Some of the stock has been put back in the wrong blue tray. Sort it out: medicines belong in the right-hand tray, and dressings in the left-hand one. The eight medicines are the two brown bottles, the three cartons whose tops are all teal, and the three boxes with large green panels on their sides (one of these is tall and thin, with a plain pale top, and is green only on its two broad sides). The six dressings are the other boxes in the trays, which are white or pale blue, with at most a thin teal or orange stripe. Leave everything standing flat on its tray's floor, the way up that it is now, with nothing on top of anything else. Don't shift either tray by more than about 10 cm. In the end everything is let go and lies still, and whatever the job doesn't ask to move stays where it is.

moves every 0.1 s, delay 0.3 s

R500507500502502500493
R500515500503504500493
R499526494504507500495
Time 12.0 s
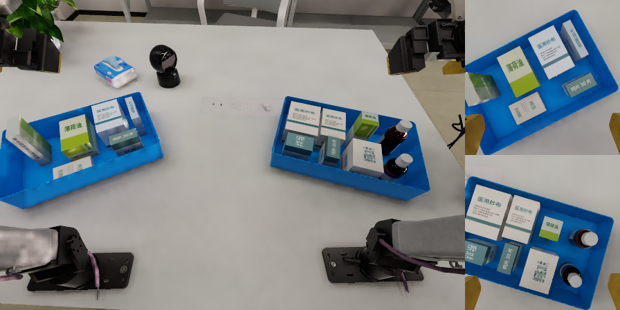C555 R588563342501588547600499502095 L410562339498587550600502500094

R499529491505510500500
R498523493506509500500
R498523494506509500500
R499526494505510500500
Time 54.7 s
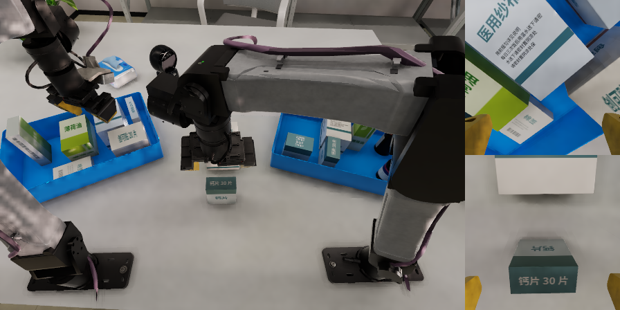C555 R494607316502599516600497505093 L413605352500600501596500472083

R500500503505503502500 L473507502496473500500
R501497504504502502500 L472507501496473500500
R501495504503501502500 L473508501496474500500
R500493504503501502500 L476508500496476500500
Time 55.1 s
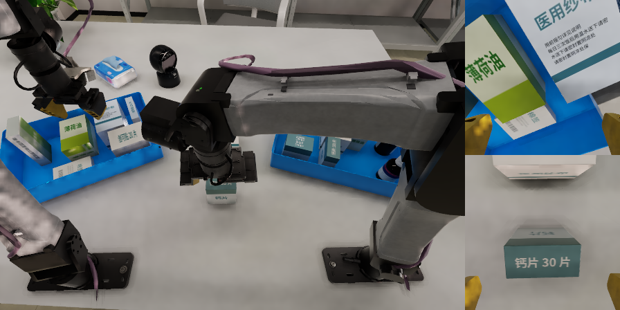C555 R495609310503598521600496504093 L404606353500600501600500499083

R500493503503501502500 L483508500497481500500
R500493503502501502500 L486509500497485500500
R500493503502501502500 L488509500497487500500
R500493503 L488509501498489500500
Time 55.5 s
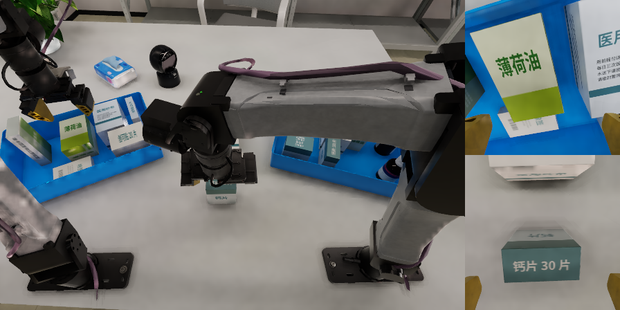C555 R495610311504598522600496503093 L396607354500600500597500525083

R500494503 L489509501498491501500
R500493503 L492510501498493501500
R500493503 L493512501498494500500
R500493503 L493514500497495500500
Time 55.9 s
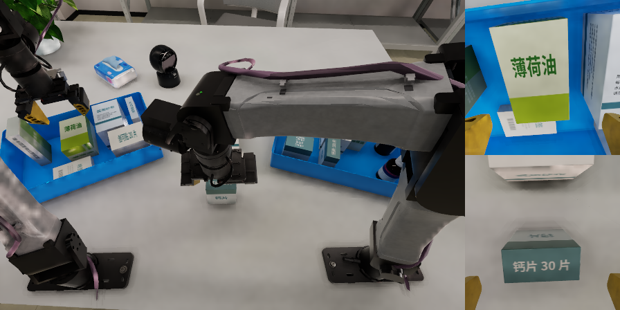C555 R495610311504597522600496502093 L393608354501600499593500537083

R500493503 L493514499497496500500
R500493503 L495512498497497500500
R500494503 L497511497497498500500
R500495503 L498510497497499500500
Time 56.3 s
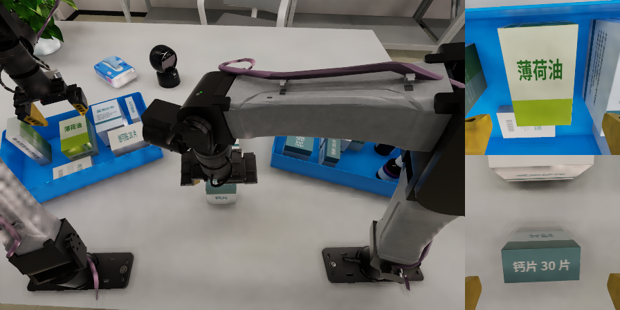C555 R495610311504597522600496502093 L391609354501600499591499542083

R500498502 L498510496497499500500
L498510496496500500500
L498510495496500500500
L498510496496500500500
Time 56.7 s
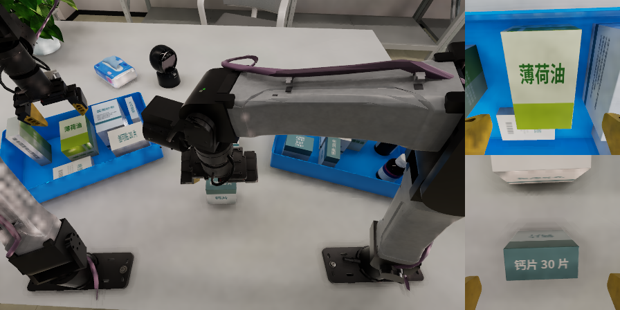C555 R495609311502597523600497502093 L391610355501600500590499544083

L498509496496500500500
L498509496496500500500
L498509496497500500500
L498509497497500500500
L498509497497500500500
L498509496496500500500
L498509496496500500500
L498509496496500500500
L498509496497500500500
L498509497497500500500
L498509497
L498508497497500500500
L498508496497500500500
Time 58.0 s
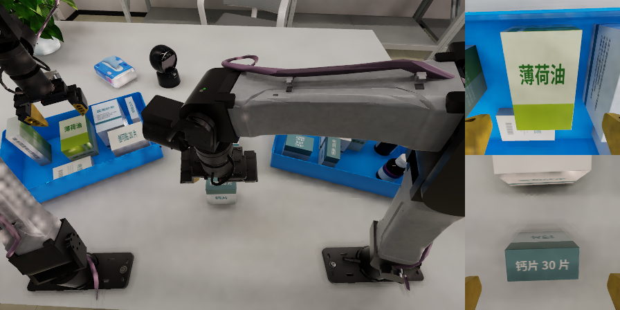C555 R495608311502597524600498502094 L391610355501600500590499544083

L498508496
L498507496
L498507496
L498507496
L498507496
R497505501501500502494 L495516499499500501500
R493511502501500503494 L491524502501500502500
R493518502501500504500 L492529501
R492523503501500504500 L493528501
R495522502501500503500 L495524501
R496518501501500503500 L496521501
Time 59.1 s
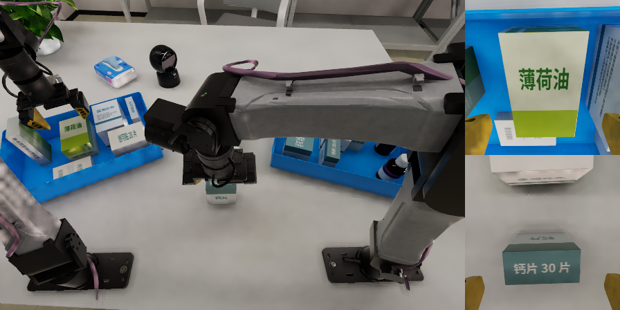C555 R495610311501597524600498502089 L390614355501600500590499544083

R496513501 L496521501501500501500
R497510501 L497523500
R496506501 L497522498
R497504501 L499520497
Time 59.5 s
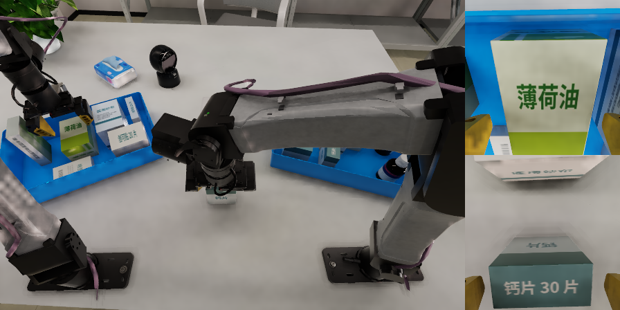C555 R495618311501597524600499502089 L390620355500600501589499545083

R498501501 L498518496498501502500
R499500500500500500500 L498517494497502503500
R498499500500500500460 L500514495497502502460
R498499500500500500460 L500509497497502502460
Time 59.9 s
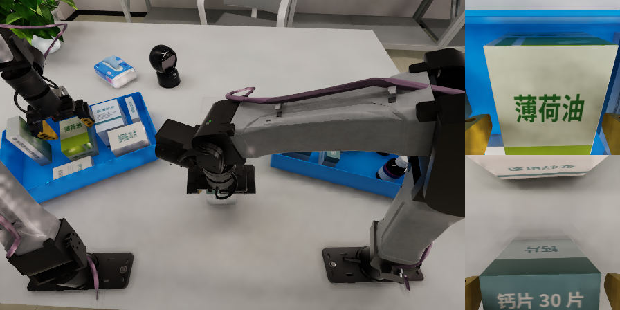C555 R495620311500597525600500502089 L389623355502600503589497546083

R499499501500500500460 L499507498497502502460
R499499501500500500460 L499507498497502502460
R499499501500500500460 L499507498497502502460
R498499500500500500460 L499507498497502502460
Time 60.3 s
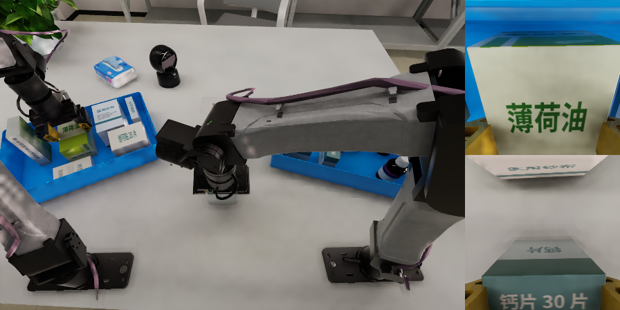C555 R495620311499597525600500502064 L389625354502600503589497546064

L499507498497502502490
L499506498497502502490
R502493500500500498490 L501496492495501501490
R505486499499500497490 L503486487493501500490
R509474499499500497490 L503466486493501499490
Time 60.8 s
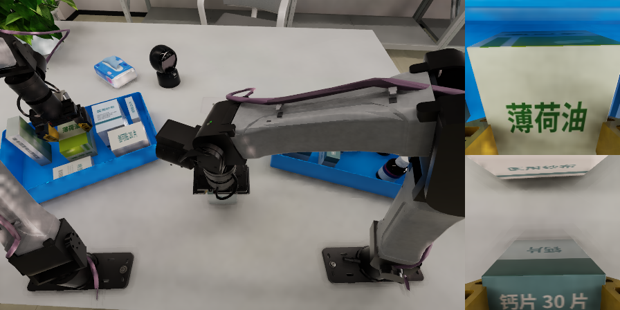C555 R495620311499597525600500502064 L389625354502600503589497546064

R511464500 L504448485493501499490
R517465501500501499490 L503441489496501500490
R522469503 L505442489497501500490
R527477505500502499490 L507445487497501500490
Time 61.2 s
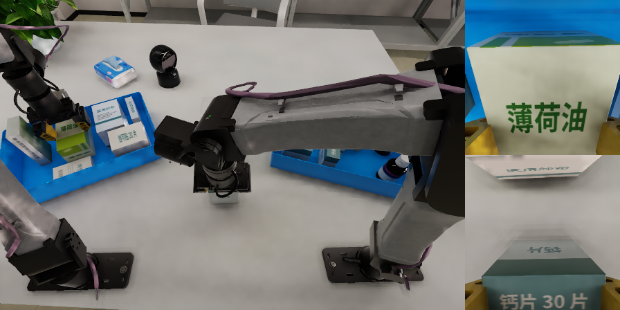C555 R496617311501597524600499502064 L390621353502600498589499546064

R532483506500503498490 L521454485499503500490
R536487505499502498490 L533464483502505501490
R534492503499501497490 L537474482502505501490
R533494503499501497490 L539481480503504501490
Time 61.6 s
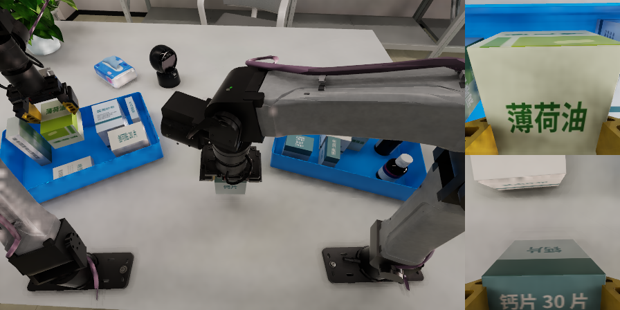C555 R501607312499597525600502499064 L390606354501600498589500545064

R531495502499500497490 L537487480503502501490
R533495503498500496490 L539492478502502501490
R534493503498500496490 L540492480503502501490
R533493502498500497490 L539491481503502501490
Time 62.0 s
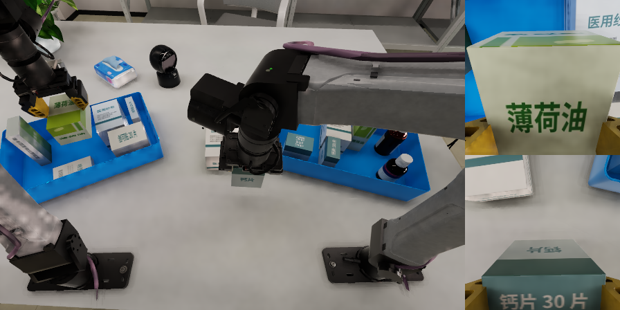C555 R511602314499597526600502494064 L402600350501600499593500538064

R533494501498500497490 L538492481503501501490
R524498499498499497490 L526492486503500501490
R524498499497499497490 L526493485503499501490
R525498500497499497490 L529494484503500501490
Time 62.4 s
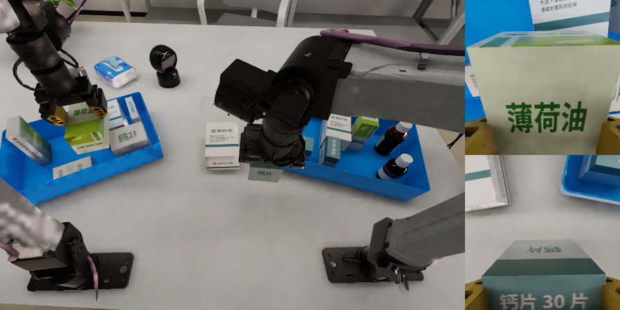C555 R521599316501596526600502490064 L416600343501600498595500532064

R530496501497500497490 L535494479502501501490
R522497499497499498490 L527493484
R522498498497498498490 L525493484502499500490
R523500499497498498490 L527495483502499500490
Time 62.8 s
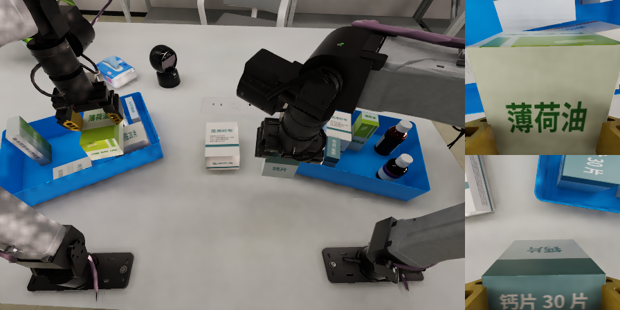C555 R529597318502596527599501487064 L427600339500600498596501528064

R528499500497499498490 L534496479502501500490
R520500498497498499490 L527494483
R520501498496498499490 L525494485503499500490
R521502499496498499490 L527494484502499500490
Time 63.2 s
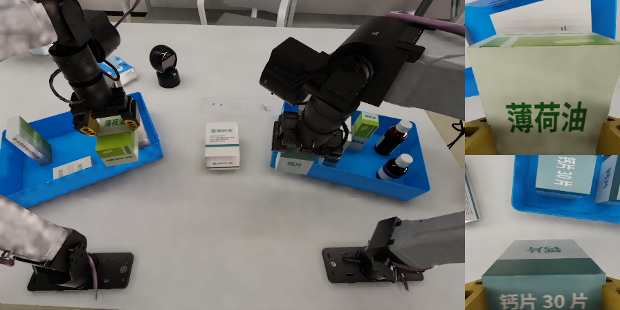C555 R536595319503596528599501484064 L437600334499600497597501524064

R527502501496499499490 L534495481502500500490
R518502499496498499490 L526495484
R518502498496497500490 L524496485502498500490
R519504499496497500490 L527497485502498500490
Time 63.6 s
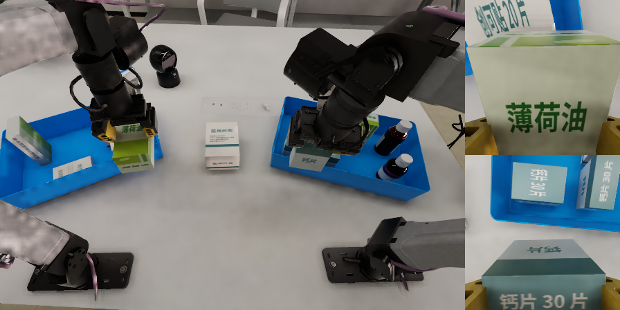C555 R544593321504596528598501481064 L448600330499600498598502519064

R525503500497499500490 L534498482502500500490
R517502500497498500490 L527498486
R516502500497497501490 L525500489501499500490
R518504501496497501490 L528501490501499499490
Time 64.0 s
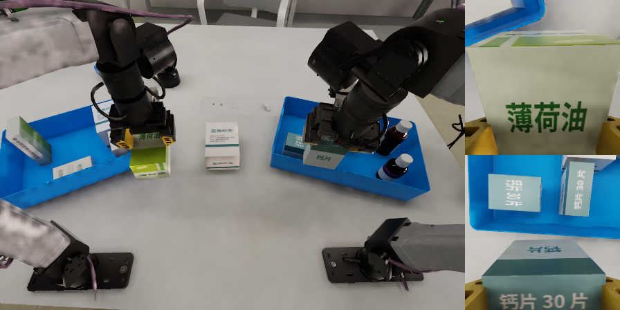C555 R552593322506596527598500478064 L459600325498600498599502515064

R524503502497498501490 L537502488502500499490
R515503500497496501490 L530499491
R514503501497495501490 L530499492502499498490
R516503502497496502490 L532499491502499498490
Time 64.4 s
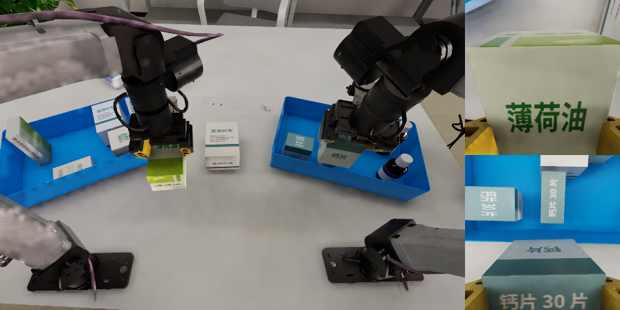C555 R561592323507596527597500474064 L468602319497600498599503511064

R521503503497498502490 L539500489502501498490
R514502503498497502490 L531500490
R513502503499495502490 L528506493502500498490
R515503505499495502490 L528512493502499497490
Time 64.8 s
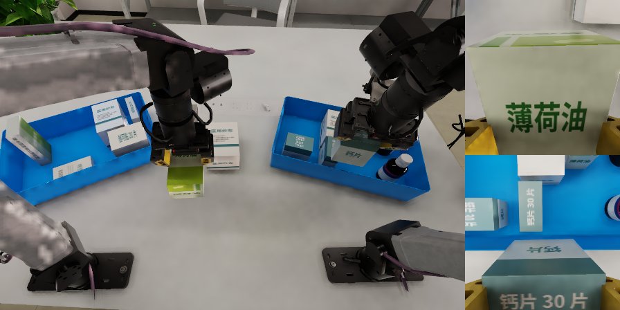C555 R569592324509596526596499472064 L479603315497600499600503507064

R520503506499497502490 L532516493502500497490
R514502507500496502490 L529514494503500497490
R510504508500495503490 L522514496502499497490
R507505509501495503490 L515513498502498498490
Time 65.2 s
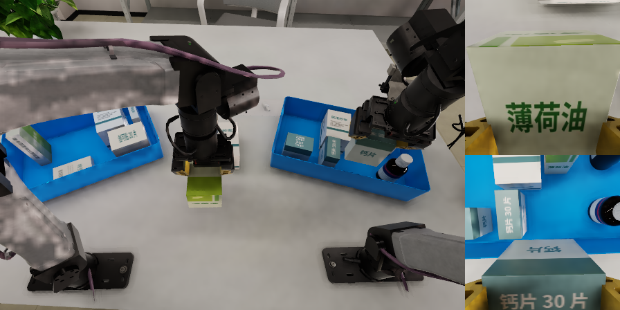C555 R576592324510596525595498469064 L489607312498600499600502504064

R507505509501496503490 L510514498
R504506509501495503490 L507515497500499500490
R503505509501495503490 L505513497
R500505508501496503490 L502508498
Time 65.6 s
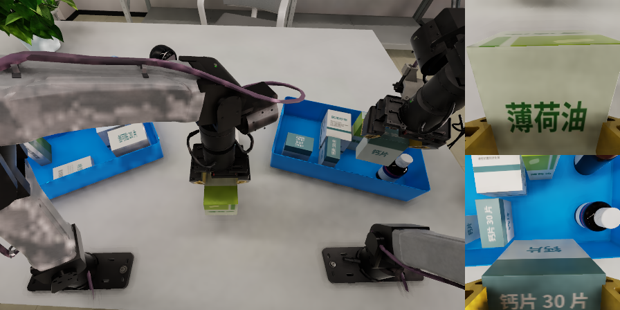C555 R582592324510596524595498468064 L496612310500600501600500503064

R498506507500496503490 L499506497
R497507507500496503490 L497507496500500502490
R498508506499497503490 L496508496
R498509506499497503490 L495508496499500503490
